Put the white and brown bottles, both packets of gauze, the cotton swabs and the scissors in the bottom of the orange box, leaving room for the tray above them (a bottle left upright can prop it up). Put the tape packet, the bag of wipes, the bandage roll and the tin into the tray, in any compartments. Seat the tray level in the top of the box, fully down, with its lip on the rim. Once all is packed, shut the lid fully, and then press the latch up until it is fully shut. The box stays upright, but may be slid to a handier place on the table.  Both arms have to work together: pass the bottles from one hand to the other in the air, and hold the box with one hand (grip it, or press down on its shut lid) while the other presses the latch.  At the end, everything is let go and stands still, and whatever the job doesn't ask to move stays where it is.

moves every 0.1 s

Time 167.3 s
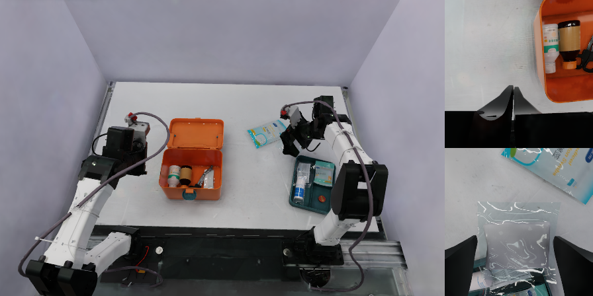C559 R558717390448577536558501581081 L428698357509578561599500486000

L476496505512510498500
L484495506512512498500
L489495508512513498500
L488497507511511498500
L490495507511510498500
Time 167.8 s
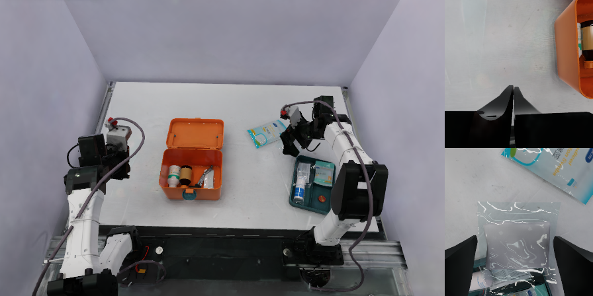C559 R558717390448577536558501581081 L417699356511574566599499484000

L495494508511511499500
L497494508510510499500
L497495508509509499500
L497495508509508499500
L497495508508507499500
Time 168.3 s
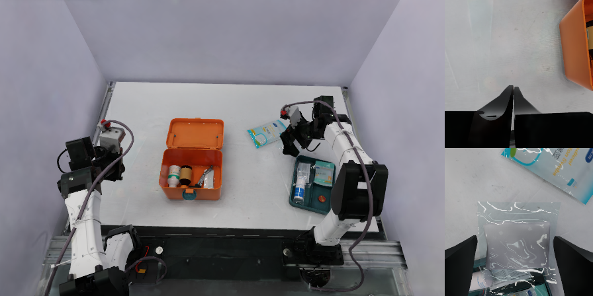C559 R558717390448577536558501581081 L413698356514571569598500481000

L497496507508507499500
L499496507508506499500
L501497507507506498500
L504497508506506498500
L505496508506506499500
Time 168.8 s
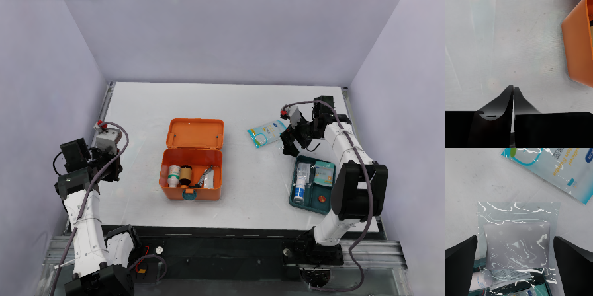C559 R558717390448577536558501581081 L412698356515569570598500479000

L504496508506505499500
L504496508506504499500
L503497507505504499500
L502497505504502499500
L501497503
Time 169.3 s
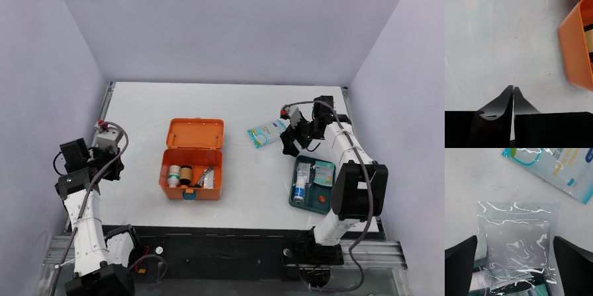C559 R558717390448577536558501581081 L413698358519566573597500475000

hold
hold
hold
hold
L500501498
L500501499
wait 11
R489495491500498499490
R477491482500495498490
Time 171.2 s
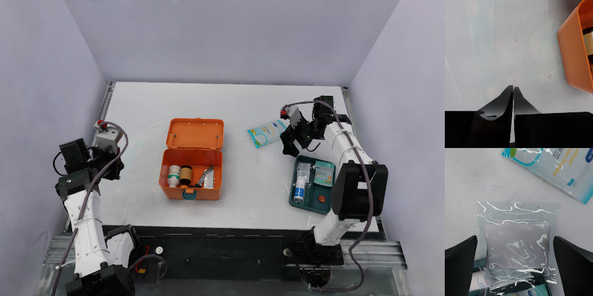C559 R558717389448578536557501582081 L413697359519565574597500475000

R468486474499493497490
R471486474499494498490
R473485472499495497490
R475487470497496497490
R469488465496494496490
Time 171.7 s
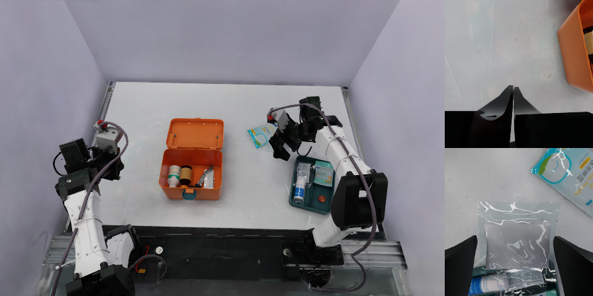C559 R545712383446578531548498588081 L413697358519565573597500475000

R474490470497495497490
R476489470497496497490
R477488471497497497490
R471486467497495496490
R476488472497496497490
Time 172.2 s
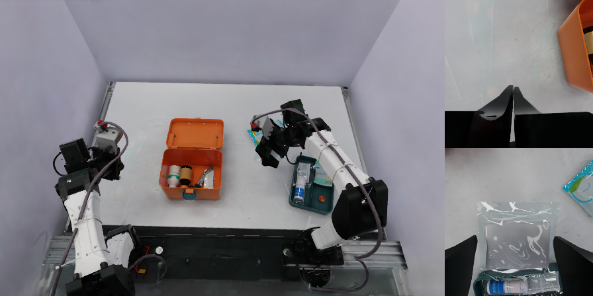C559 R533708373445580524538499592081 L413697358519565573597500475000

R476486475498496497490
R474483478499496497490
R467479476500495497490
R472480481501496498490
R471485487501497499490
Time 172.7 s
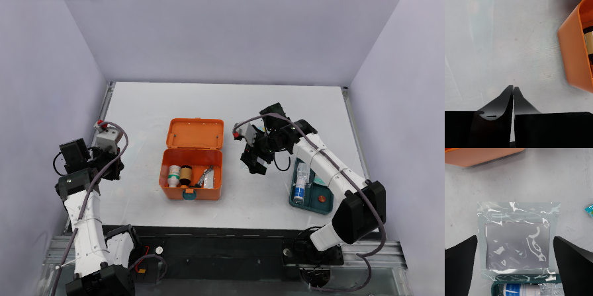C559 R521705365445582517529500596081 L413697358519565573597500475000

R469489492500497498490
R460490494500495498490
R466494496499496498490
R467499498499496498490
R467499500499496497490
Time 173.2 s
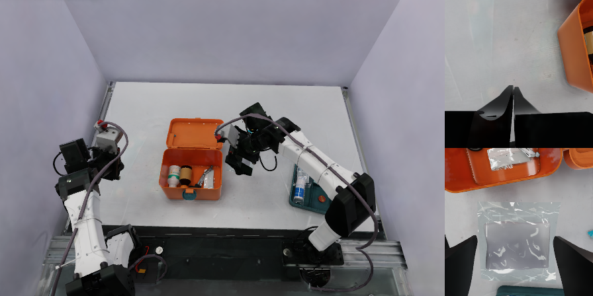C559 R508703363445583512521500598081 L413697358519565573597500475000

R457497501500494498490
R464497500500495498490
R466499498499496498490
R466498499499496498490
R458497500499494499490
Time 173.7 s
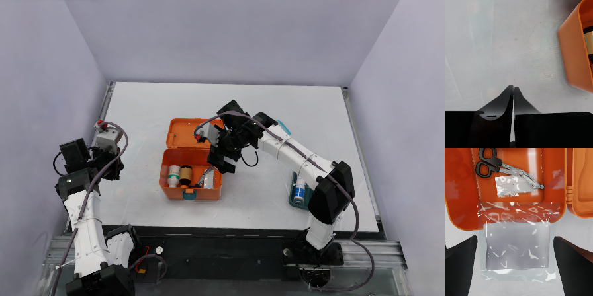C559 R494702364445583507513500599081 L413697358519565573597500475000

R465499499499495499490
R470510496499495497490
R473519496499496495490
R475517497499496496490
R483527498500498494490
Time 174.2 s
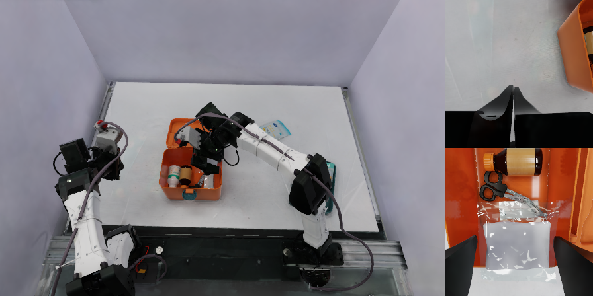C559 R480708364447585501504501600081 L413697358519565573597500475000

R493534499500500493490
R498526501502501495490
R499533501502501494490
R499535500501501494490
R498536500501500494490
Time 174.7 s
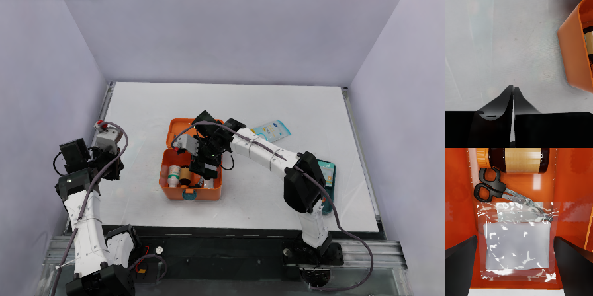C559 R480718364452588500504502600081 L413697358519565573597500475000

R498528500501500495490
R498524501502500496490
R497520500502500497490
R498520500502500497490
R498520499501500496490
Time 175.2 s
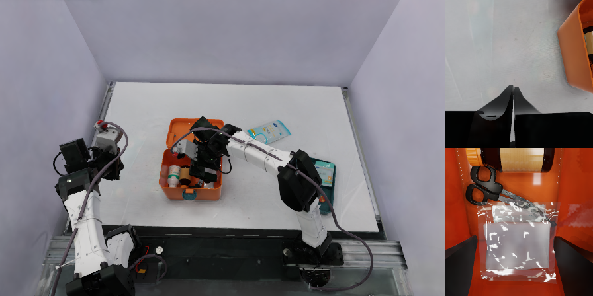C559 R480725364455589501504501600081 L413697358519565573597500475000

R499519499501500496490
R500519499501500496490
R501519500501501496490
R502520500501501495490
R502519501501501495490
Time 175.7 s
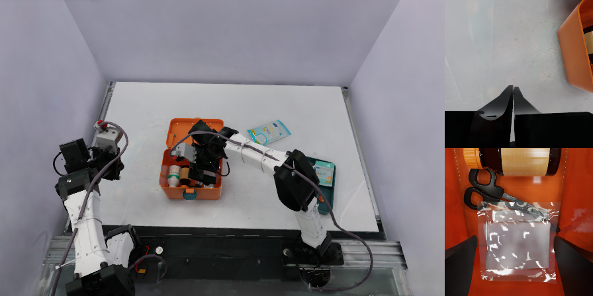C559 R479728363456590500503501600081 L413697358519565573597500475000

R502514501501501496490
R502510500501501497490
R502509500
R502508500
R502508500
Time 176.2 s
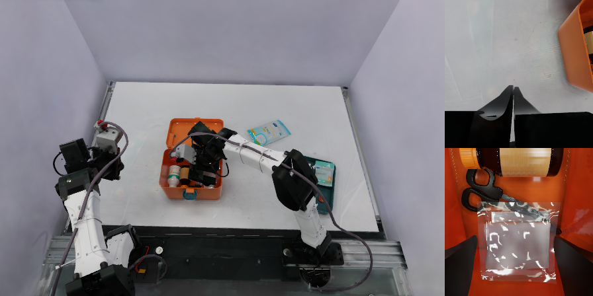C559 R479730363457590501503501600081 L413697358519565573597500475000

R502507500
R502506500
R501504500
hold
hold
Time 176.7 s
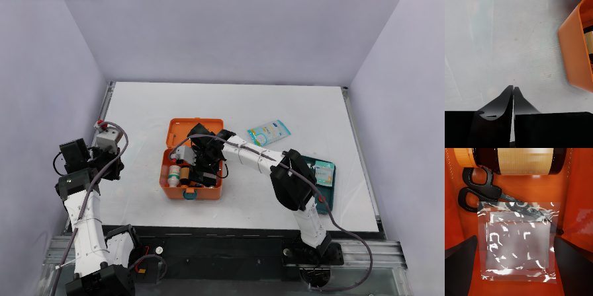C559 R480732363459591501504500600081 L413697358519565573597500475000

hold
hold
R500499500500500500514
R500499500500500500506
R500499500500500500505
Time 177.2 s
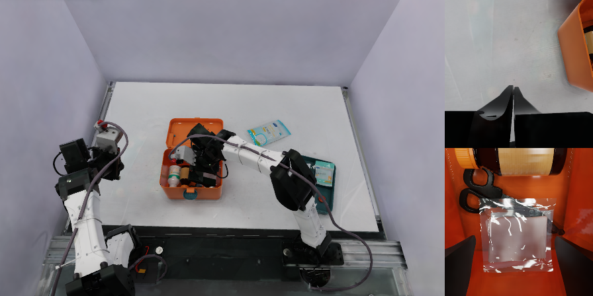C559 R480732363459591501504500600085 L413697358519565573597500475000

hold
hold
hold
R500484500500500501500
R500469500500500503500
R500454500500500504500
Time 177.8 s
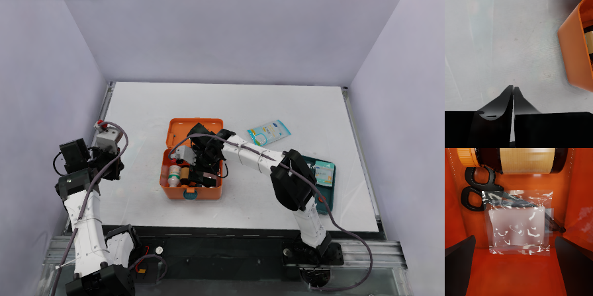C559 R480730363460592501504501600085 L413697358519565573597500475000

R499457501500500504500
R499450499500499505500
R501445496499499505500
R502437495499499506500
R502447495499499506500
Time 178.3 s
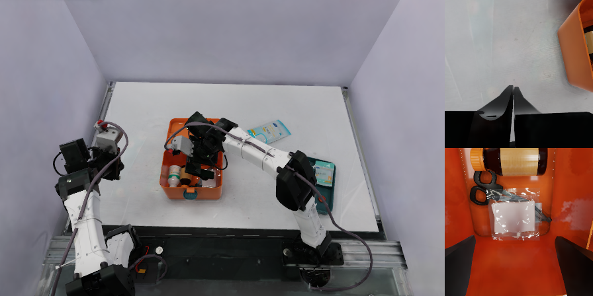C559 R478718365458591502504499600085 L413697358519565573597500475000

R516453493502498505500
R528457492505497504500
R531458493506496505500
R538463495511495505500 L515500502499502500500
R543475497514493504500 L530500504499505501500
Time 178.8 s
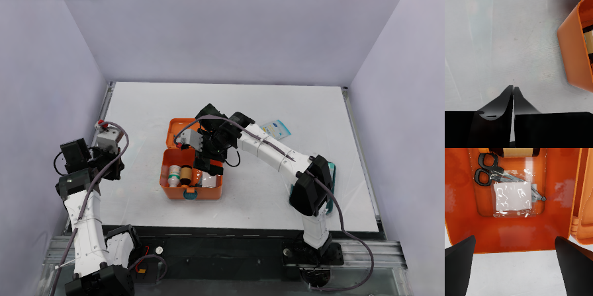C559 R485706364454589506504495600085 L413697358519565573597500475000

R547487498516492502500 L542500505499506501500
R531488503514493503500 L528499505
R528486509516493505500 L523498506501498501500
R529488512518493505500 L524499508501497501500
R540493510519492503500 L536499510501500501500
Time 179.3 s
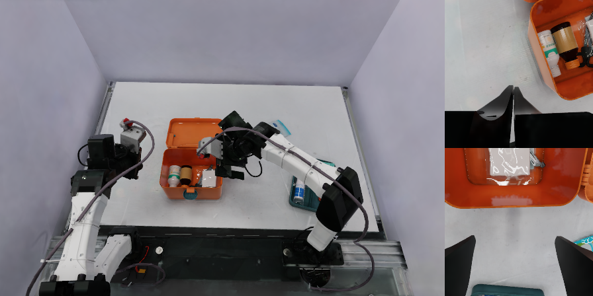C559 R501707362455588514499484599085 L429698359527568568593500464000

R529488509517493503500 L526499509
R524488517518492504460 L523498512502497500500
R522495524519492503460 L525496513503496500500
R530504527519492502461 L537496514503500500500
R523500522516493502488 L529493512504499499500
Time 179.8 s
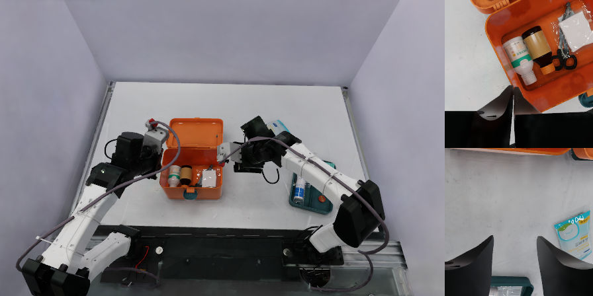C559 R516709365455586525495470595044 L444700359532571563589500455000

R519496526518492503493 L526489515505498498500
R516496530520491503500 L529485517506498498500
R521502533520491502500 L540485518506500498500
R515499527517492502500 L533486515506500498500
R513497528518491502500 L531486516506499497500
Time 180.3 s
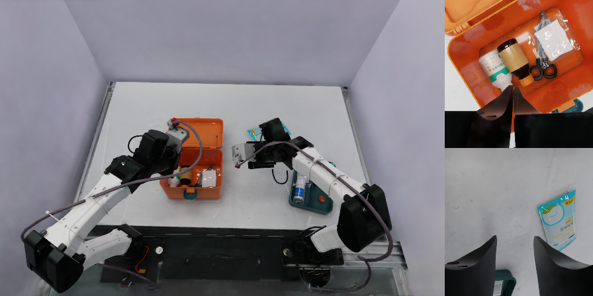C559 R528715375457582537492456589036 L458702360535572559586500449000

R513497529519490503500 L532484517507499497500
R518501532520490502500 L542483518507501496500
R514496527517492502500 L535485515506501496500
R512495529518491502500 L534485515506500496500
R511496530519490502500 L535484516506500496500
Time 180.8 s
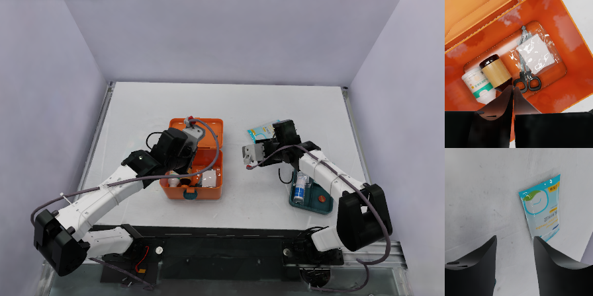C559 R537719384456577547487443581036 L470702362538572558584500445000

R517504533520490501500 L545483517507502496500
R514503526516492501500 L536485514506502496500
R512503528516491500500 L535486514506501496500
R512502530518491500500 L536485515506501495500
R517505534519491499500 L546484517506503495500
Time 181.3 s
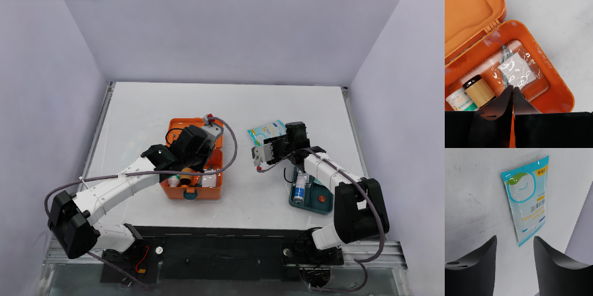C559 R545723392455571555483433572036 L483702364542571556580500440000

R514504527515492499500 L538486513506502495500
R511502527516492499500 L537487516506502495500
R509501527518491499500 L537486518506502495500
R511507529519491499500 L546485522506504495500
R508514524515492499500 L546490530506505495500
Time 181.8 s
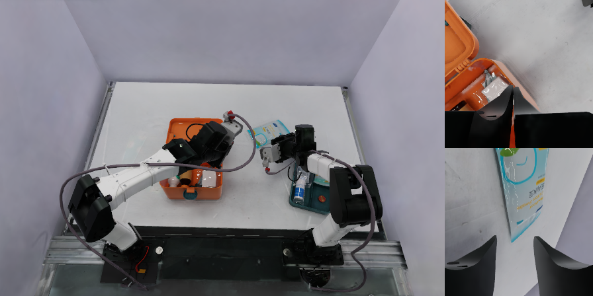C559 R555732402456564563479425562036 L499702369547570553576499435000

R503513520513493500500 L541493535506506495500
R495511516511493500500 L536495539506507494500
R491502512509494501500 L533495543506508494500
R493496509507495501500 L529494547507508494500
R493491505506495501500 L527494550507508494500
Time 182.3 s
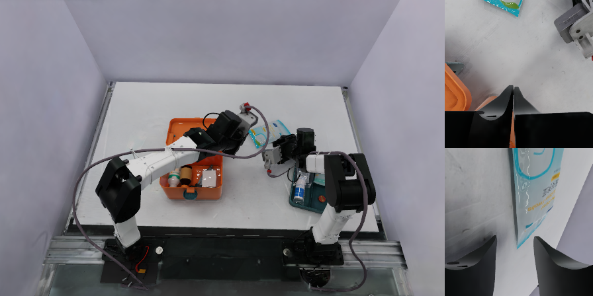C559 R557738406456562566477422558036 L511706381552569550571498429000

R493490504506496501500 L521491536507507495500
R494492503505496501500 L521492535507507495500
R494493502504496501500 L522492536507508495500
R494495500503496501500 L526493545507508494500
R496497499502497501500 L519494537506506495500
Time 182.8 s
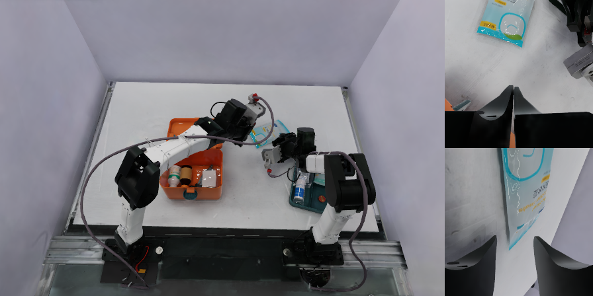C559 R556736407455559567476420554036 L518709392557566548565498424000

R497498499 L517496536506506496500
R499498500 L519495536506507496500
L525493544507508495500
L516495534505506496500
L513501532504506497500
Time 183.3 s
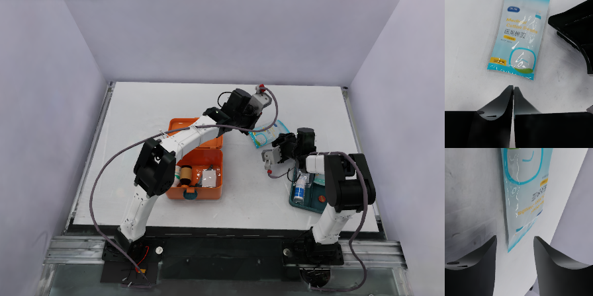C559 R555736407453558566475419553036 L526712407563562547560499420000

L513503531503507498500
L520501540505508497500
L513501530503506498500
L508515523502507499500
L505522517502508499500
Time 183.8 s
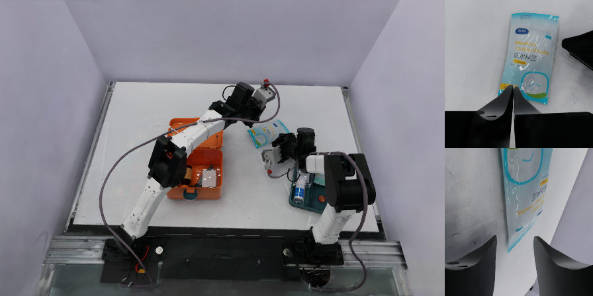C559 R555736407453558566475419553036 L533716418567559544555500416000

L509522520504509498500
L508518519504507498500
L506512515504506498500
L503506510503506498500
L503501508503505498500
